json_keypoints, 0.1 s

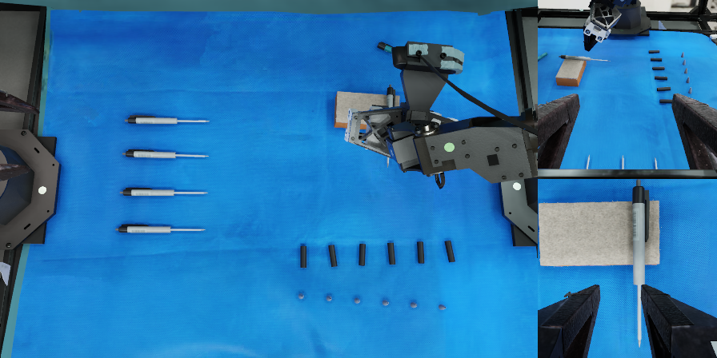R 90 -170 86, 49 -1 -87, -8 -100 -3, 28. L -5 286 289, -2 -100 -6, -100 1 4, 63. Camera -167 20 769, 24 -1 -97, 0 -100 1
{"right": {"points": [31.4, -168.2, 190.8, 92.0, -145.8, 86.9, 88.0, -193.7, 85.3]}, "left": {"points": [-3.1, 406.0, 296.6, -46.7, 286.8, 290.9, 36.6, 285.6, 287.9]}}

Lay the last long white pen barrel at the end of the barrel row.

{"right": {"points": [33.4, -173.1, 185.0, 95.1, -153.7, 81.1, 90.7, -202.0, 80.7]}, "left": {"points": [-3.1, 405.9, 296.4, -46.7, 286.8, 290.6, 36.6, 285.6, 287.7]}}
